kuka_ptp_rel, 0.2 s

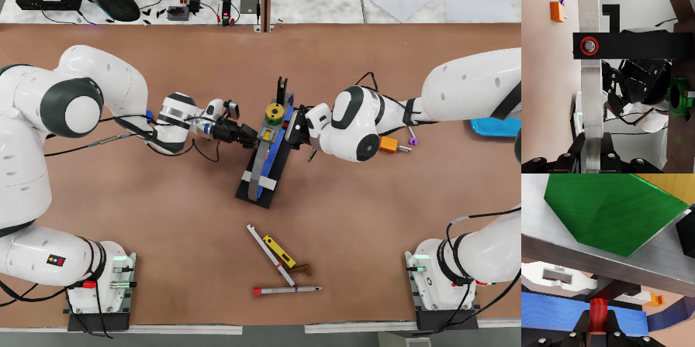R joints 14 19 30 -126 -135 166 91, 425 -57 148, 56 46 -69, 83 -29 48, 16. L joints -15 42 -16 -117 -91 101 68, 356 12 152, -37 -93 2, 1 2 100, 17. Camera -88 36 1046, 36 0 -93, -1 -100 0

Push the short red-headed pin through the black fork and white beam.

R: PTP_REL {A1 -0.40, A2 -0.04, A3 0.37, A4 -0.15, A5 0.12, A6 -0.07, A7 -0.24}
R: GRIP(0.0)
L: GRIP(0.1)
